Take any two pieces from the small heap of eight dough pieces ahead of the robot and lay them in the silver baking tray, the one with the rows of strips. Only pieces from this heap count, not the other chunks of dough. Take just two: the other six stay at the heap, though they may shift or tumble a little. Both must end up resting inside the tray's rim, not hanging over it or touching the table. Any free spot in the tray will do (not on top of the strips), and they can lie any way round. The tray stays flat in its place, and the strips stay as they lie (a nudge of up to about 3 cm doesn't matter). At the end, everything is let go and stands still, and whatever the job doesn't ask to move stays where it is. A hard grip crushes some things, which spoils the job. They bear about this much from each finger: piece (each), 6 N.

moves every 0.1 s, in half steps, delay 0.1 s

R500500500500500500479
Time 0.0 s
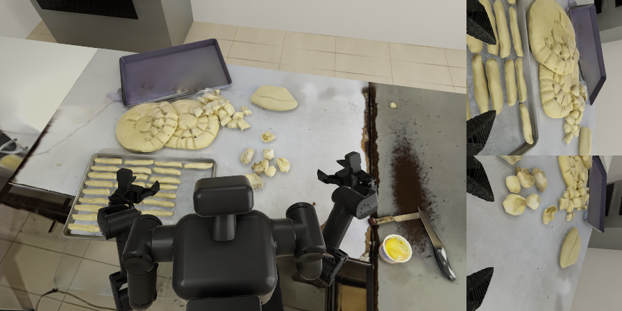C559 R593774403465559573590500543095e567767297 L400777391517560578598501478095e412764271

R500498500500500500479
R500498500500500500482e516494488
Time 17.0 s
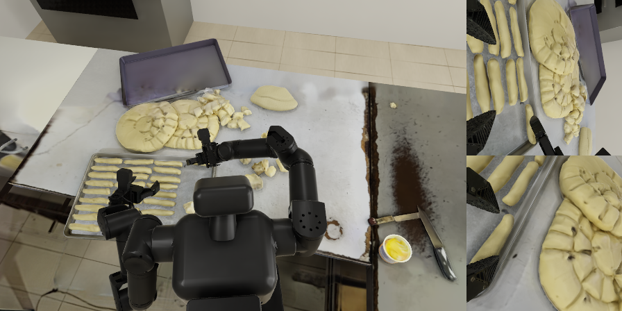C559 R445806427457583536587529539067e544711377 L400777391517560578598501478095e412764271

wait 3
R498490496
R498478493
R498472496
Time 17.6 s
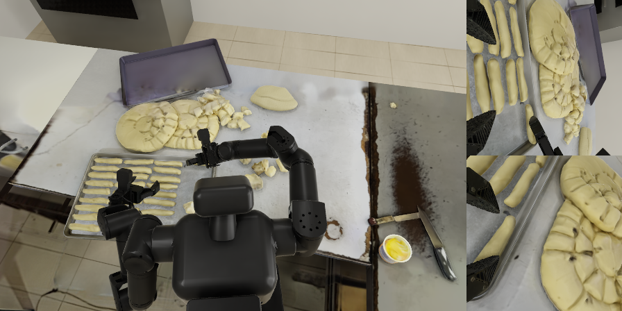C559 R445805426456583535587529539067e544710377 L400777391517560578598501478095e412764271

R498468499503500500507
R500468500503500500507e516500500
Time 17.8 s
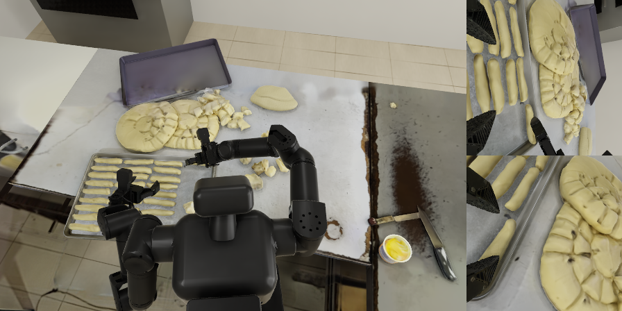C559 R444803426457583536587529539067e545709377 L400777391517560578598501478095e412764271

R497466500502500501505e517502499
R498468499
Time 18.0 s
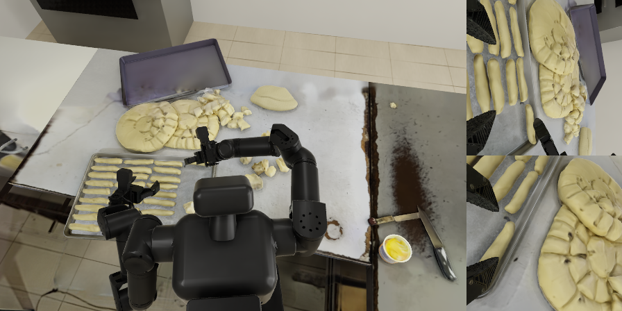C559 R444799426457582536587529540072e546709378 L400777391517560578598501478095e412764271

R500470497
R500476500
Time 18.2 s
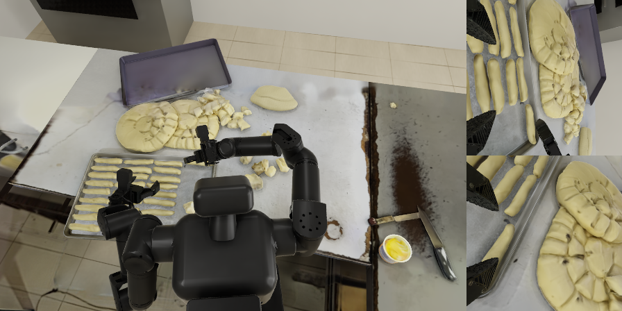C559 R444797425456582536587529539073e548709378 L400777391517560578598501478095e412764271

R500486503
R502496501
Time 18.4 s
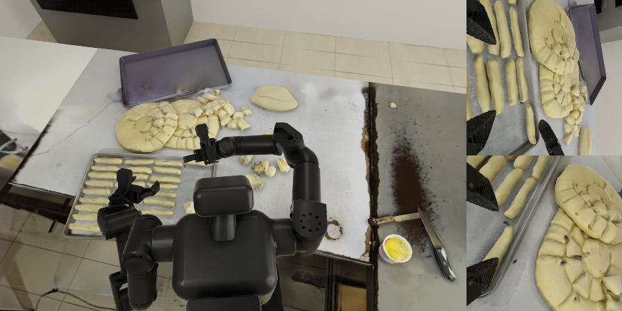C559 R444795425456582536587529539073e548708378 L400777391517560578598501478095e412764271

hold
hold
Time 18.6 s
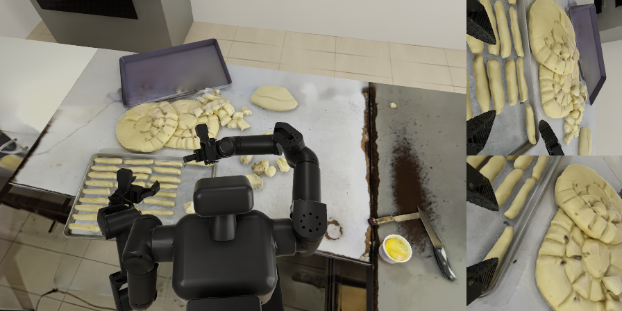C559 R444795425456582536587529539073e548707378 L400777391517560578598501478095e412764271

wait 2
R499498502e500498500
R496494502503496503500e504502498
R492490503505492507500e511506499
R489486504505490512500e518510497
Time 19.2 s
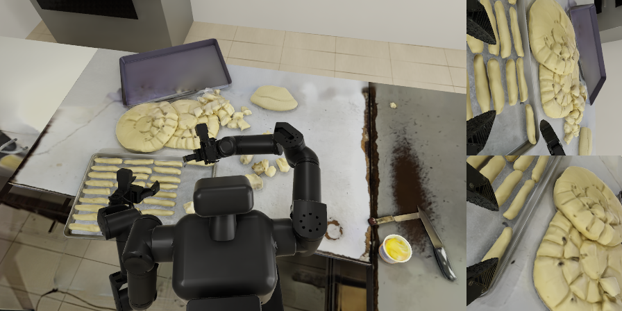C559 R443793425454581537586530542073e549707378 L400777391517560578598501478095e412764271

R486484504507486514500e522514496
R487480502510484516500e529518494
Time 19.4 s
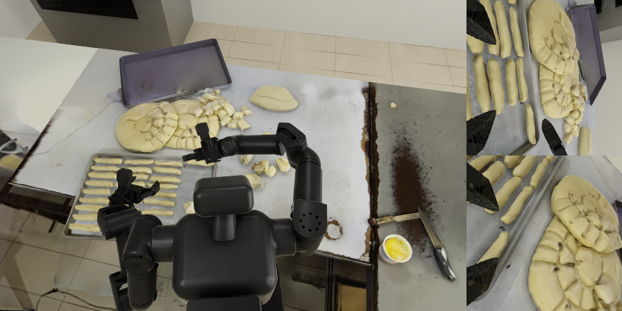C559 R442791426449578536582532546073e551708377 L400777391517560578598501478095e412764271

R489474504511482518500e535520491
R494474500513478519500e539522489
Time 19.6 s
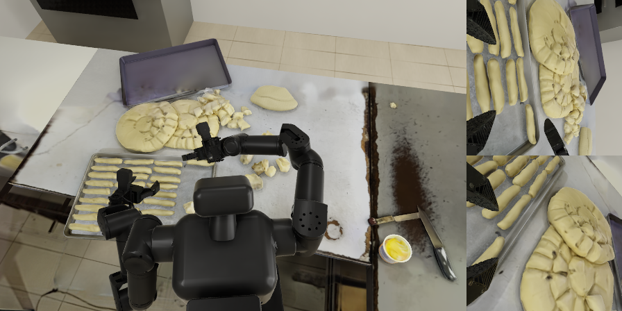C559 R440789426442573536577535553073e554710377 L400777391517560578598501478095e412764271

R500470500514478520500e543524487
R511474496514476518500e547526483
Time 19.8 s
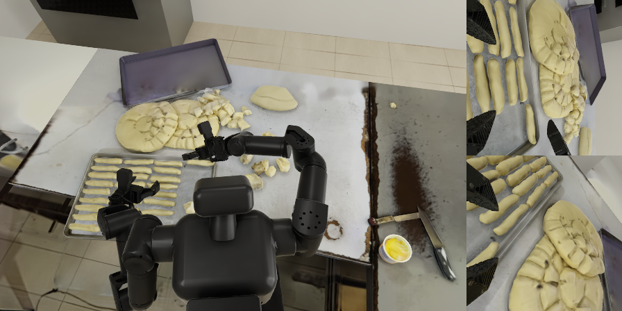C559 R439785426434567534569537562073e558712376 L400777391517560578598501478095e412764271

R518476495517474515500e548526481
R528480493518474513500e551526478
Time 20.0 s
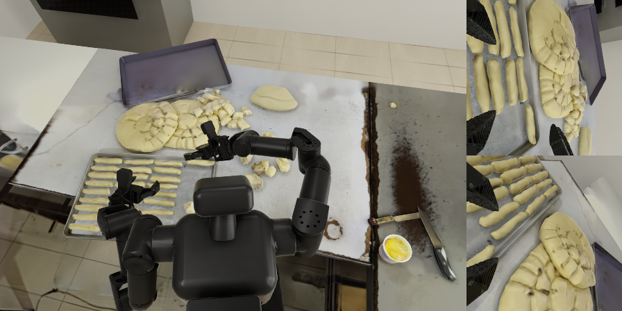C559 R440782426427560531560537571073e562714374 L400777391517560578598501478095e412764271

R539486486518472510500e555526474
R552494487519472506500e556524472
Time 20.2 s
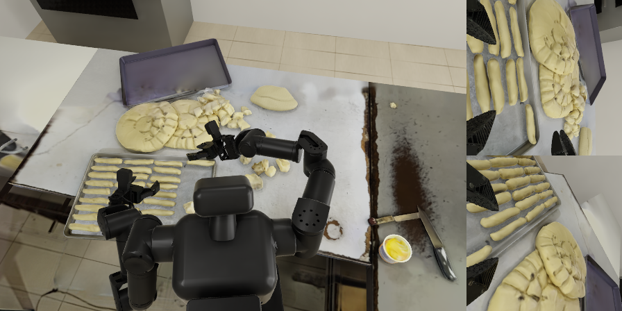C559 R442779424421555527550534579073e567717372 L400777391517560578598501478095e412764271

R564502487520472502500e556522470
R577512485518472497500e557520465
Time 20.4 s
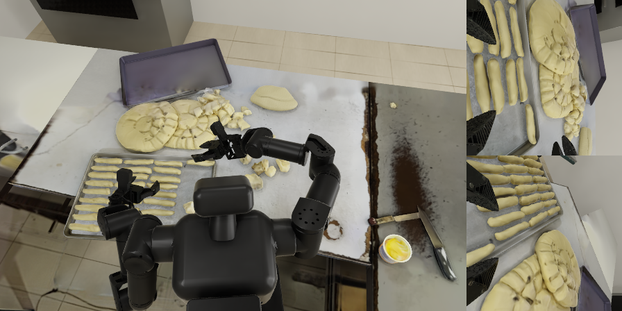C559 R448778423417552522540528587073e573719369 L400777391517560578598501478095e412764271

R590522486516474490500e556518464
R600532487516476485500e556514461
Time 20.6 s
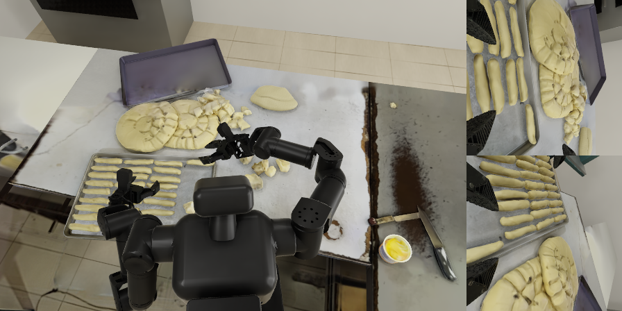C559 R456780421416552516531521593073e578721366 L400777391517560578598501478095e412764271

R608536486513478482500e554512460
R620542488511478478500e553508458
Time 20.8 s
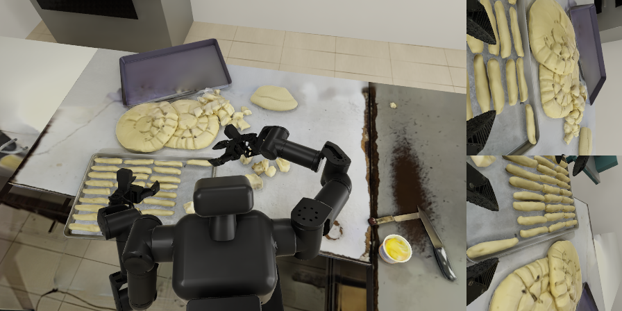C559 R466783420418556511523513597073e584722362 L400777391517560578598501478095e412764271

R628544490511482475500e551506457
R634544490508486473500e548502457
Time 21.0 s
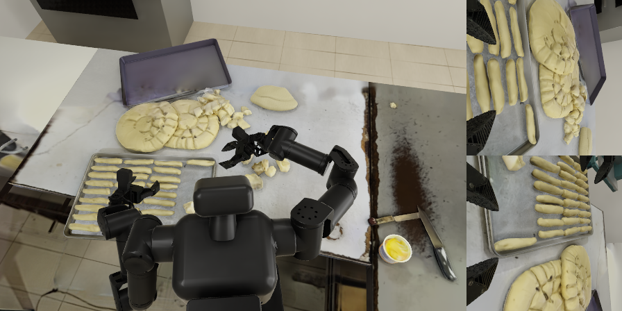C559 R478787418423563508515507599073e589722358 L400777391517560578598501478095e412764271

R638544488505486470500e544500459
R641540491504490469500e540498461
